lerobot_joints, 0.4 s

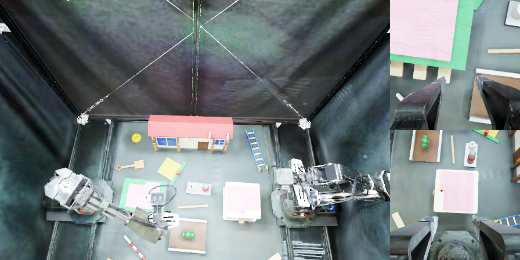R joints -1 -50 20 1 92 0, -5 -301 342, 0 45 -89, 100 1 0, 42. L joints -24 8 9 21 86 -124, -73 131 140, 43 6 -90, 9 -100 -3, 40. Camera -216 4 1238, 43 -1 -90, 2 -100 2
{"right_j1.pos": -1.0, "right_j2.pos": -50.1, "right_j3.pos": 19.9, "right_j4.pos": 0.8, "right_j5.pos": 92.0, "right_j6.pos": -0.2, "right_grip.pos": 65, "left_j1.pos": -24.0, "left_j2.pos": 8.3, "left_j3.pos": 8.8, "left_j4.pos": 21.0, "left_j5.pos": 86.3, "left_j6.pos": -123.7, "left_grip.pos": 61}

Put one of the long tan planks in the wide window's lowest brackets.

{"right_j1.pos": -1.0, "right_j2.pos": -50.1, "right_j3.pos": 19.9, "right_j4.pos": 0.8, "right_j5.pos": 92.0, "right_j6.pos": -0.2, "right_grip.pos": 66, "left_j1.pos": -29.3, "left_j2.pos": 4.2, "left_j3.pos": 23.8, "left_j4.pos": 20.4, "left_j5.pos": 71.7, "left_j6.pos": -123.6, "left_grip.pos": 63}
